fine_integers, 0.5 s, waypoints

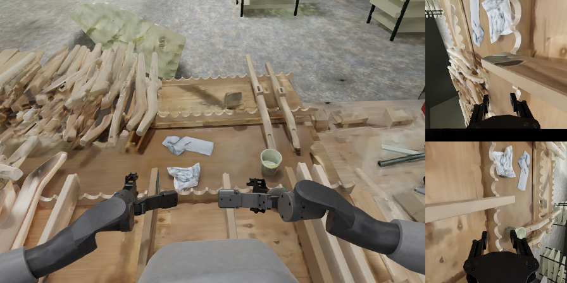R 478 -107 143, 69 25 -68, 70 -2 71, 46. L 541 234 121, 83 5 -55, -55 4 -83, 43. Camera -45 20 790, 76 -3 -65, -4 -100 0
47813,-10719,14253,17412,19007,10044,4556,54135,23354,12114,-16019,16200,-8090,4300

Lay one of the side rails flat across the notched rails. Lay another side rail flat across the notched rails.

44894,-8602,14753,10662,22752,5645,4044,51558,21454,13614,-10362,20728,-3905,4046
